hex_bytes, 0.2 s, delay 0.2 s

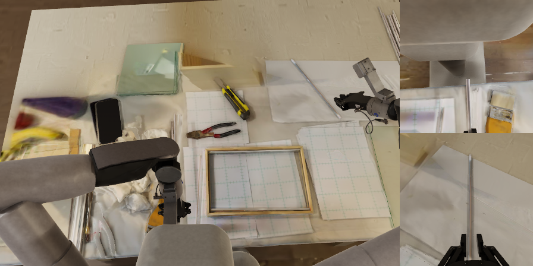R 449 962 591, -33 73 60, 88 0 48, 16. L -81 975 200, 2 96 -29, -100 1 -4, 5. Camera 1038, -1 90 44, 100 1 0

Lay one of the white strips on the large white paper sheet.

8CB6D77A188D8076EA9917AA81D7A27F17529AFFFF
